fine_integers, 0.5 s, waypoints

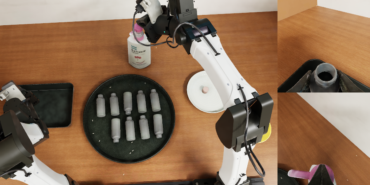R 516 3 276, 53 68 -51, 79 -62 0, 0. L 389 488 74, 80 53 -29, 56 -83 1, 30. Camera 24 20 891, 37 0 -93, -5 -100 -2
51606,254,27628,-21639,-10508,-12355,0,38872,48805,7439,-21793,-6697,-16223,3043

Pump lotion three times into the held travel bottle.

51613,262,27647,-21630,-10510,-12365,19,38650,49032,7153,-21845,-6777,-15999,0
